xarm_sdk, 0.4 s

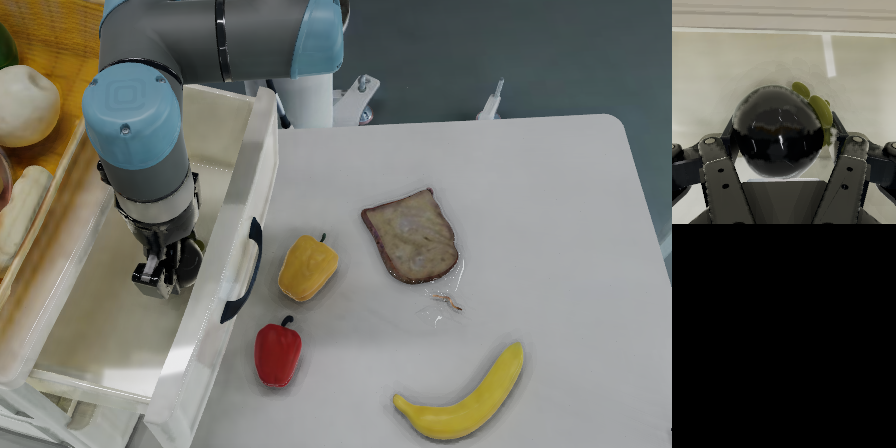R 588 174 201, 1 -4 -100, -98 -21 0, 65. Camera 847 492 983, -43 -19 -88, -42 91 1
arm.set_servo_cartesian([588.5, 173.8, 200.8, -179.9, -2.3, -77.9])
arm.set_gripper_position(625)

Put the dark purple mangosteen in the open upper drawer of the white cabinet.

arm.set_servo_cartesian([588.4, 173.8, 198.1, -179.9, -2.4, -77.8])
arm.set_gripper_position(849)
